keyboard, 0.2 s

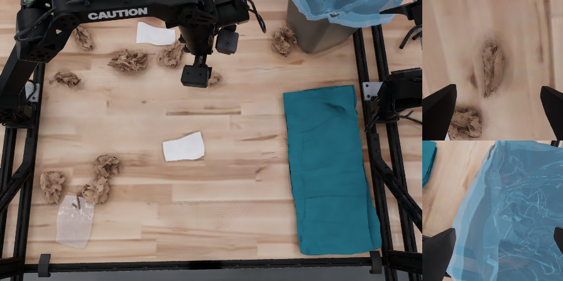R 342 604 463, -46 87 18, -36 -37 86, 80. L -8 743 378, 14 99 3, -16 5 -99, 65. Camera 875, 1 97 24, 100 -1 0

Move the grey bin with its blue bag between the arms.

R> f8 w2 k2 l1 L> f7 w2 j1 x1
